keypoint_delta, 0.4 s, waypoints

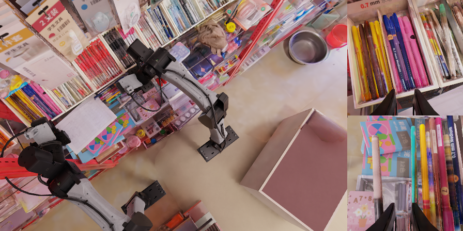R -171 781 284, -60 76 -24, -61 -24 76, 16. L -440 706 126, -47 37 80, 88 17 44, 18. Camera 802, 0 98 22, 100 0 0

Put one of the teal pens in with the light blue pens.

R502491499496498500491493506 L500500500497499498505500502
